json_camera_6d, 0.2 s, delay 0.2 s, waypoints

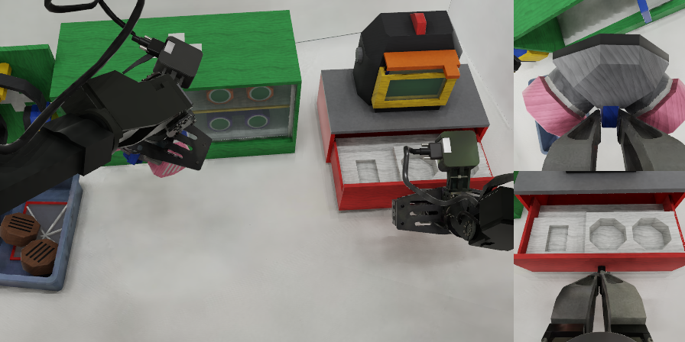R 261 43 866, -5 -13 99, 100 -4 5, 0. L -157 -33 747, -31 15 94, 88 43 22, 12. Camera 826, 0 -55 -83
{"right": {"position": [0.261, 0.043, 0.866], "rotation": [-0.031, -0.991, -0.132, 0.998, -0.038, 0.045], "gripper": 0.000}, "left": {"position": [-0.157, -0.033, 0.747], "rotation": [0.365, -0.892, 0.268, 0.878, 0.426, 0.220], "gripper": 0.012}}

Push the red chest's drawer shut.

{"right": {"position": [0.264, 0.047, 0.869], "rotation": [-0.028, -0.993, -0.114, 0.999, -0.032, 0.033], "gripper": 0.000}, "left": {"position": [-0.180, -0.037, 0.761], "rotation": [0.814, -0.427, 0.394, 0.306, 0.892, 0.333], "gripper": 0.000}}
